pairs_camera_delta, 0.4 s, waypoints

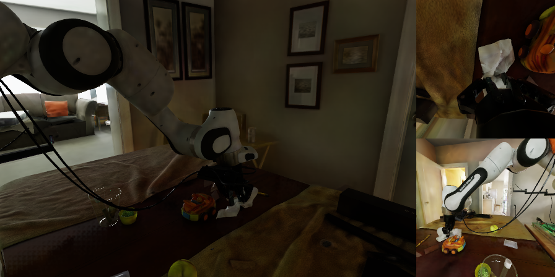R 99 230 843, 17 93 33, -80 -6 59, 35. Camera 480, 1 -96 -27

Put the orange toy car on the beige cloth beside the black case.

position x=+5 y=+2 z=+5 rotation rx=+1.4 ry=+1.2 rz=-0.2 grip=+36
